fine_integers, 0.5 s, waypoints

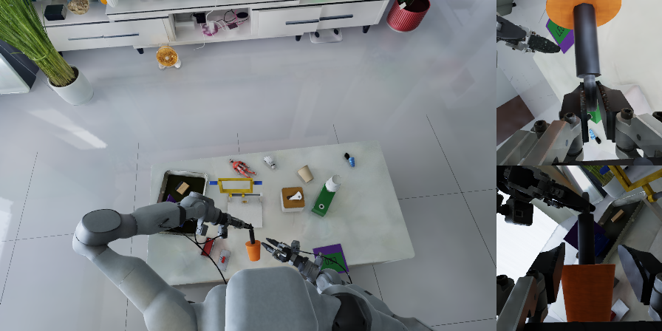R 259 -52 256, 58 80 -13, 48 -47 -74, 49. L 325 8 266, -14 -77 -62, 43 52 -74, 10. Camera 69 29 1474, 42 -2 -91, -7 -100 -1
25861,-5187,25582,-18100,-946,-9940,4948,32530,824,26637,7070,26848,-13302,982

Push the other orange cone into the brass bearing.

25861,-5187,25582,-18099,-939,-9938,4982,32269,-240,26863,7064,26990,-13310,0
